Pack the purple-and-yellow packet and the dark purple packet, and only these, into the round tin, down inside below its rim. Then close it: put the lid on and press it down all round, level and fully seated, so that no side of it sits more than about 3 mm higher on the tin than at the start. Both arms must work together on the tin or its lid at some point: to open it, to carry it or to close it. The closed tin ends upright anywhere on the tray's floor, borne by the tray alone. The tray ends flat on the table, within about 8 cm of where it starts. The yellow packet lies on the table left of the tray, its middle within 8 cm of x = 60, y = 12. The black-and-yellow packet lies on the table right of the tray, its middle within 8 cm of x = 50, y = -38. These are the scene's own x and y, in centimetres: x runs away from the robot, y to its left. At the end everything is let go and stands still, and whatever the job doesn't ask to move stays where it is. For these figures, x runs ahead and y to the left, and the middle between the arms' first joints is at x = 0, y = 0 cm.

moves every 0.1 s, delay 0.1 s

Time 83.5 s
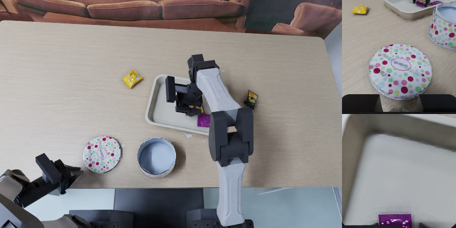C566 R526710346466594496494502600066 L427709284562549561570499429012

R507507493
R507510492
R507511492
R508510491497500499500
R508510491497500499500
R508510491497500499500
R508510491497500499500
R508510491497500499463
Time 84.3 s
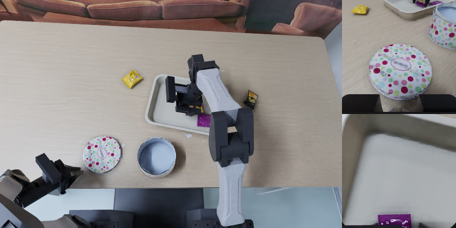C566 R526710346466594497494501600065 L427709284562549561570499429012

R508510491497500499463
R508510489496500499477
R508510490496500498485
R508510490496500498485
R508510490496500498485
R508510490496500498490
R508510490496500498490
R508510490496500498490
R508510490496500498490
R508510490496500498490
R508510490496500498490
R508509490496500498490
R508510490496500498490
R508510490496500498490
R508510490496500498490
R508510490496500498490
R508510490496500498490
R508510490496500498490
R504501497497500498518
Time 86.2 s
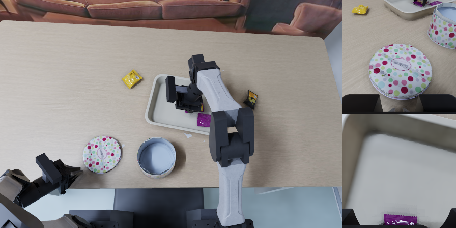C566 R526710346465594498493500600045 L427709284562549561570499429012

R499492504498500498518
R499491506499500499514
R501491508
R503485505
R503481503499500499500
